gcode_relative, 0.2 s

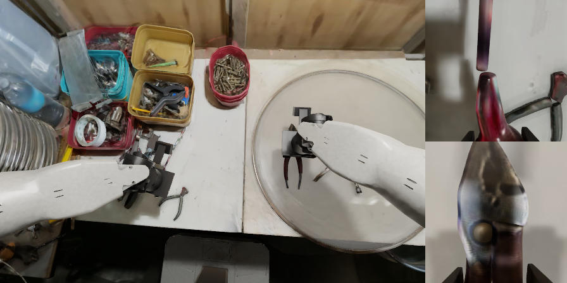R 502 -231 49, 9 0 -100, 1 -100 0, 40. L 367 149 74, 0 0 -100, -21 -98 0, 29. Base. Camera 297 -54 777, 28 9 -96, 8 -99 -7

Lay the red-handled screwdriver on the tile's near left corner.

T1 G91 G1 X0.0 Y0.0 Z0.0 A0.0 B0.0 C0.0 S0.0
T2 G91 G1 X4.3 Y-1.0 Z1.9 A0.0 B-0.6 C1.6 S0.0
